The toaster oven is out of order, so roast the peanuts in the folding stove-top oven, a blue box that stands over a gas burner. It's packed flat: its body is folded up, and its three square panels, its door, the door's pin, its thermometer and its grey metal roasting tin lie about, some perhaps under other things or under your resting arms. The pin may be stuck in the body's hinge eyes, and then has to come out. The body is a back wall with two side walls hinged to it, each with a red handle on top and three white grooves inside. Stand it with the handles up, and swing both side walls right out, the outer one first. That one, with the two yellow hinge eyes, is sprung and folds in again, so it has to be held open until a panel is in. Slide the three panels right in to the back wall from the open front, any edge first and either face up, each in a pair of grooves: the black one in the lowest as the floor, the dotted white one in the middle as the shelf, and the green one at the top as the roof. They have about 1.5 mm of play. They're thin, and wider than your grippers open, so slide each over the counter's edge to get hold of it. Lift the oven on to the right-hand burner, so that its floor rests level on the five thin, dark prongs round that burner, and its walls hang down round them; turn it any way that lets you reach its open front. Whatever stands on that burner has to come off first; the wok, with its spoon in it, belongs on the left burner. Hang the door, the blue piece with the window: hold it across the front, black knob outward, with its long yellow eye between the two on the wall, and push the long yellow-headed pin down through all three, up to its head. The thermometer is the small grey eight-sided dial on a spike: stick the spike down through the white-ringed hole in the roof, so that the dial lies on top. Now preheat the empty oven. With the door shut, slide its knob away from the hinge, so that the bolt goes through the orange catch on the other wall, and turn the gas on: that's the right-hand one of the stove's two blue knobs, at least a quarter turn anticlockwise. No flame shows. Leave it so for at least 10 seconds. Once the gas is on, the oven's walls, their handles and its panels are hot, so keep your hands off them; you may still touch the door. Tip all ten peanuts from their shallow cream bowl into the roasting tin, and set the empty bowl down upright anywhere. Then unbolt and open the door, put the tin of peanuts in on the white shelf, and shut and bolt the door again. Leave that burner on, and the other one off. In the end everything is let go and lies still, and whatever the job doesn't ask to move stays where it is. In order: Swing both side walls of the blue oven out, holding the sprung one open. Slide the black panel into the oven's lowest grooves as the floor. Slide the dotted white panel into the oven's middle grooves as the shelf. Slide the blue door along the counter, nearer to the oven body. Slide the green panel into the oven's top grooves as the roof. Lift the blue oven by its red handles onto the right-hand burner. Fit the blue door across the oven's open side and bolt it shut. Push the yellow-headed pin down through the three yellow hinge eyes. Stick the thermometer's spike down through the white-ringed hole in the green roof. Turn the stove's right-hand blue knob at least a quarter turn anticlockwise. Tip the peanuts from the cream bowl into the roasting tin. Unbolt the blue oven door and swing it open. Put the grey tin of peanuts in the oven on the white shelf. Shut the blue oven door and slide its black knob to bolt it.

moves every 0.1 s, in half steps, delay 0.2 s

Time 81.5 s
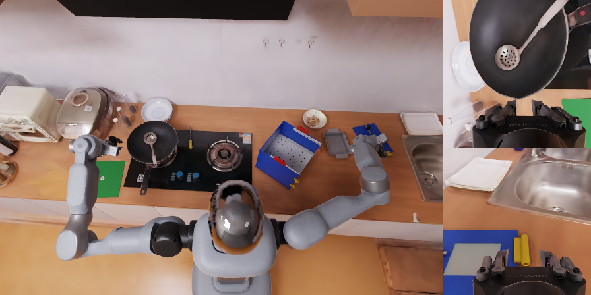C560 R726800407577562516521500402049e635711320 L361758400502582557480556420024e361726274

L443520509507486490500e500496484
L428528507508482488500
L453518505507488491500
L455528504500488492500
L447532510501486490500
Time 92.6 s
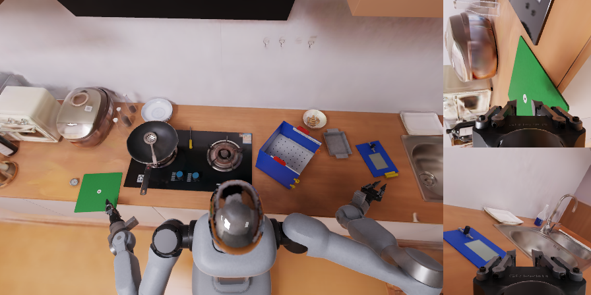C560 R688773351580514559558456432024e634694246 L339802340442528577515596476024e420748205

R462484466494484484500e488462499 L512532451514496510500
R449478467492478477500 L507534452519498514500
R469490469492488485500 L503538461511498505500e491500502
R467490470494488486500 L498548479510496507500e471514515
R450476470494480478500 L502554492517498515500
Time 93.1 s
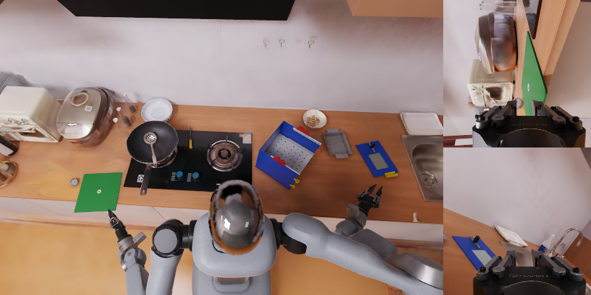C560 R678767344571505570559442444024e630686243 L341808327438510578506600492024e428749204

R467490470492488485500 L503556488510498507500
R468488472492488485500e474486468 L499530489e476504510
R450476471491480479500e465484455 L499506498e464484502
R471486471496488486500 L503504503
R468486474496488486500 L504504501
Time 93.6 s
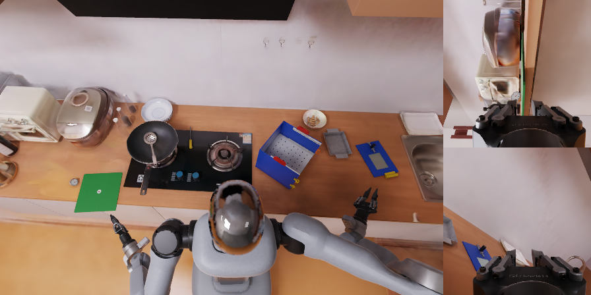C560 R666761339559497580556430456024e626682239 L341815325436499577499600501024e424754207

R449476473492480477500
R471486471492488483500e460492456 Le474488503
R470488473494488486500e454496448 Le468484503
R452474472496482478500 L503502503
R470486475494488484500 L504502501
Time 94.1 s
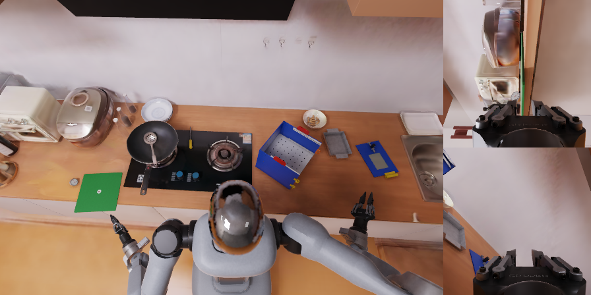C560 R654755333544492590549418469024e616677230 L341815326437499577499600501024e420751207

R472486475494488484500
R451478474492480477500e445486460
R470486475494488484500e447494458 Le482492503
R472482475496490484500 Le481490503
R448480477491480479500
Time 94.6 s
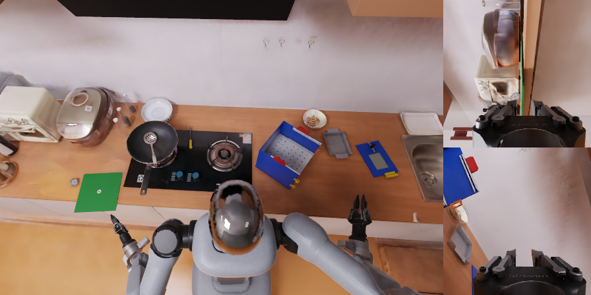C560 R643750327529490595537410480024e606673222 L341815325436499577499600501024e418750207

R469484479494488484500
R468484481494488484500e453492474
R448480477494480478500e442490471
R468480481497488482500
R471484484496488484500 Le487496503
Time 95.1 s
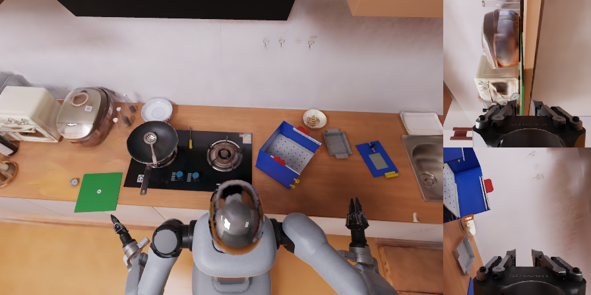C560 R631746323512492599525404489024e597670218 L341815326437499577499600500024e416749208

R459484482495484482500 Le487494503
R466484482494486484500e456486488
R482490489496494491500e468494489
R486490492498496491500
R477492492496492491500
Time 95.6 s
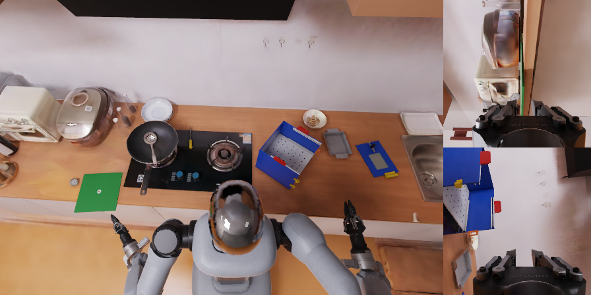C560 R621741319499495600511401495024e586666215 L341815326437499577499600500024e414748208

R482492491496492493500
R485494494497494495500
R489496495499496496500
R489496495499496496500
R491496495497496495500
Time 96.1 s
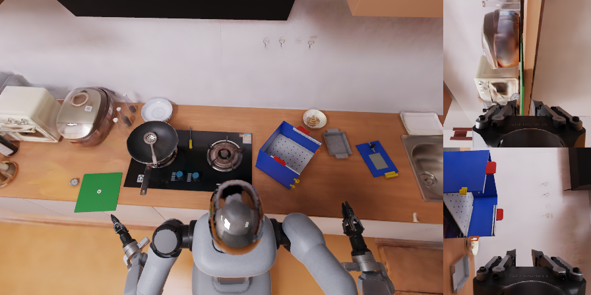C560 R616740317492497600505400498024e582664214 L341815326437499577499600500024e414748208

R491496495497496495500
R491496495499496496500
R492496498
hold
Le491496504
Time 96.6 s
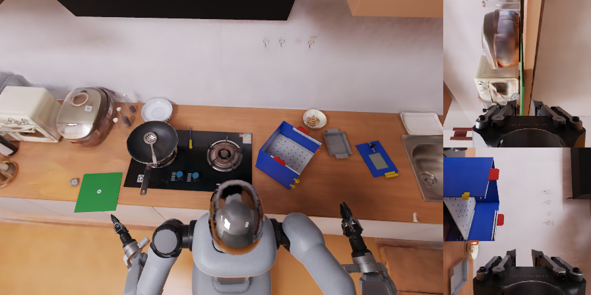C560 R614738316489499599501400499024e581663214 L341815326437499577499600500024e414748208

Le491496504
hold
hold
hold
L484500518
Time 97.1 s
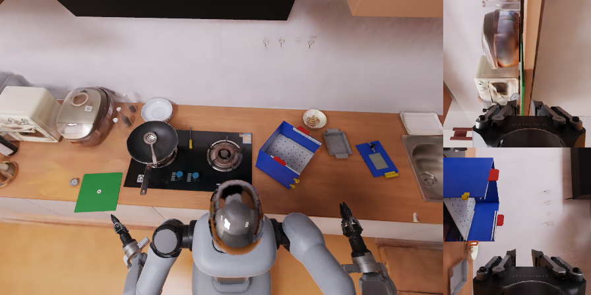C560 R614738316489499599501400499024e580663214 L341815326437499577499600500024e412748209

L469498537
L466494540
L471496529
L478500521
L478498519
L478500519
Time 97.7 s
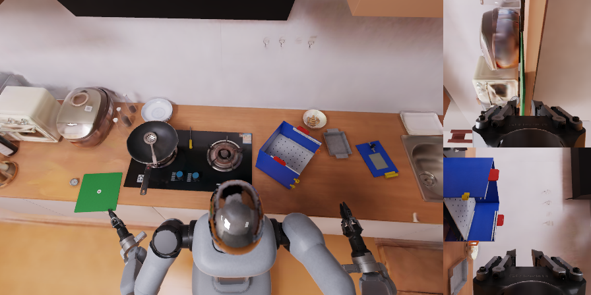C560 R614738316489499599501400499024e580663214 L335815334437499578499600500024e408751212

L478498521
L486498513
L493498502
L496500499500498500476
L496500499500498500476
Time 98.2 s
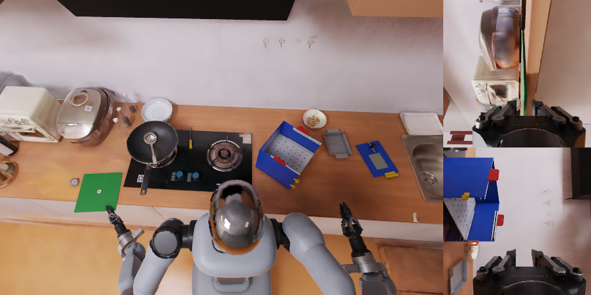C560 R614738316489499599501400499024e580663214 L332815337437499578499600500024e406753215

L498500499502500501487
hold
hold
hold
hold
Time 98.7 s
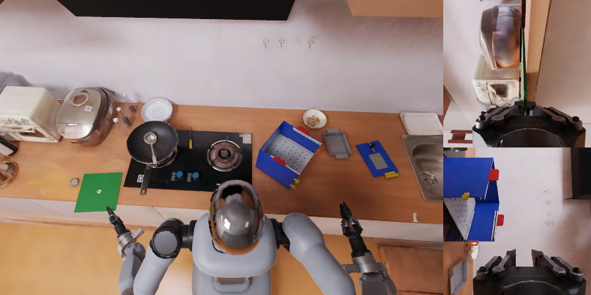C560 R614738316489499599501400499024e580663214 L332815337437499577499600501004e406752214

hold
L500472500
L499446502500502500497
L498404508502512501497
L500378515502520501497
L505368518501522502497
L514372523501522502497
